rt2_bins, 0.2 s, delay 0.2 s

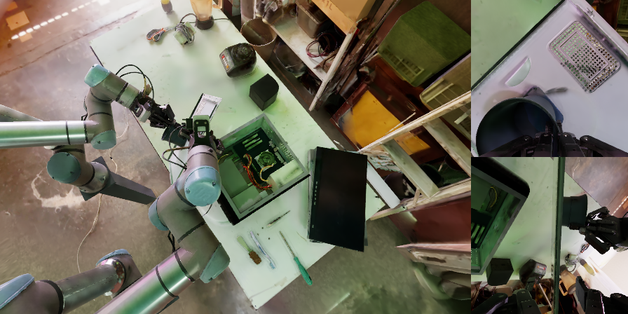R 527 27 459, 30 67 -67, -53 71 46, 54. L 469 150 327, 42 -68 -59, 66 -21 72, 6. Camera 449 -277 1158, 16 23 -96, 83 -56 0

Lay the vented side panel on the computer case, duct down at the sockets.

0 128 128 128 128 128 128 98 128 128 128 128 128 128 255
